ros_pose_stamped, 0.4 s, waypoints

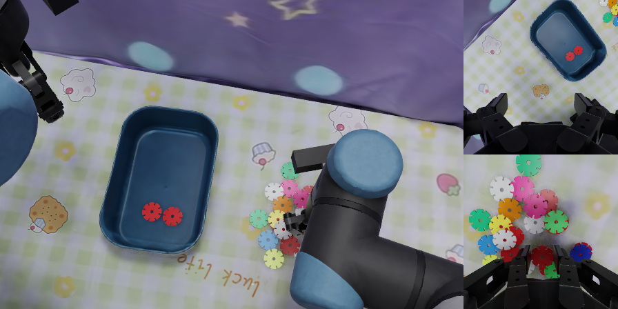R 275 -152 39, -1 0 -100, 31 -95 0, 30. L 326 230 311, -1 1 -100, -68 -73 0, 85. Camera 79 -35 802, 37 5 -93, 13 -99 0
right_pose: {position: {x: 0.2751, y: -0.1517, z: 0.0385}, orientation: {x: -0.987, y: -0.158, z: 0.005, w: 0.001}}
right_gripper: {position: 0.0300}
left_pose: {position: {x: 0.3259, y: 0.2303, z: 0.3114}, orientation: {x: -0.930, y: 0.368, z: 0.006, w: 0.002}}
left_gripper: {position: 0.0850}

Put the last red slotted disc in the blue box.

right_pose: {position: {x: 0.2781, y: -0.1519, z: 0.0449}, orientation: {x: -0.987, y: -0.158, z: 0.002, w: 0.001}}
right_gripper: {position: 0.0301}
